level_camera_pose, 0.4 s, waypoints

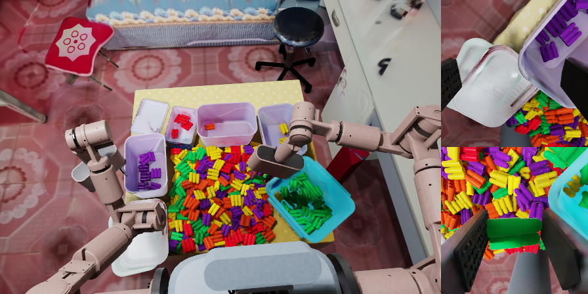R 127 1060 408, -22 97 3, 95 23 -19, 42. L -386 1069 395, 2 100 1, 68 -2 73, 82. Camera 1297, -1 90 44, 100 1 0
R532765352478597503595523481042 L404767349502600501568498573082

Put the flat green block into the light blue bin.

R539755352478598504596522481031
